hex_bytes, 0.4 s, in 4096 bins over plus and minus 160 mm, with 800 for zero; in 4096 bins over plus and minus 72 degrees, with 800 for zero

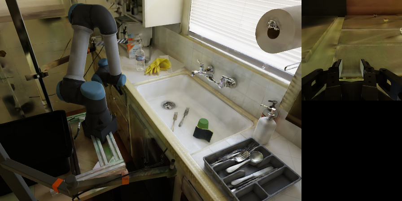R -242 849 1308, 29 94 17, -45 -2 89, 36. Camera 942, 0 58 81, 100 0 0

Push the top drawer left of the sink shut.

86E77B75E7E486E80D00A
